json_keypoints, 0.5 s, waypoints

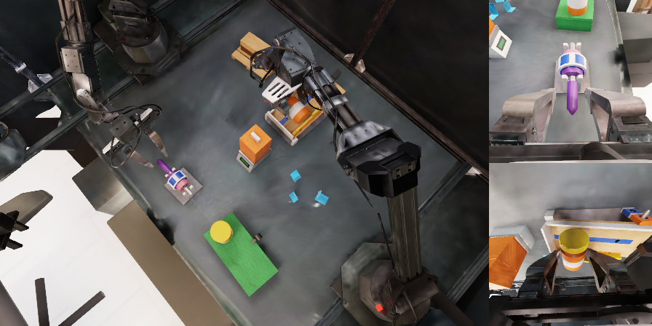R 158 2 80, 0 -27 -96, 100 -4 1, 47. L -201 133 83, 6 -77 -63, -100 -6 -1, 36. Camera -187 -190 793, 19 22 -96, 74 -67 -1
{"right": {"points": [158.0, 35.4, 195.1, 124.8, 3.6, 79.3, 192.1, 1.2, 80.2]}, "left": {"points": [-207.3, 225.7, 159.2, -228.5, 131.2, 83.0, -172.8, 134.8, 83.5]}}

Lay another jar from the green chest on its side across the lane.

{"right": {"points": [158.0, 34.6, 197.4, 146.9, 2.9, 81.6, 170.0, 2.0, 81.9]}, "left": {"points": [-207.6, 225.8, 159.7, -229.0, 131.1, 83.8, -173.1, 134.7, 84.1]}}
